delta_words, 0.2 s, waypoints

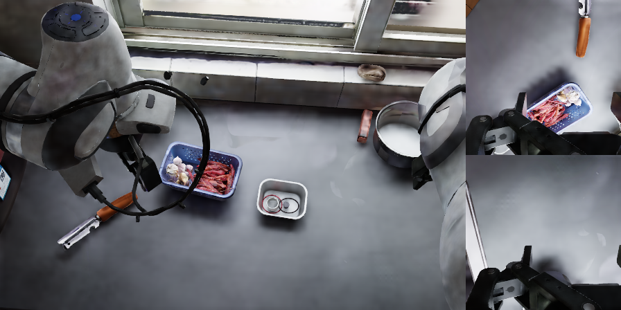R 352 766 356, -14 99 2, -98 -14 16, 88. L -165 728 380, 0 100 0, -63 0 77, 88. Camera 966, 0 87 49, 100 0 0

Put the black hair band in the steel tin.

R right 0 open 1 L right 2 down 1 tipaway 0 open 1
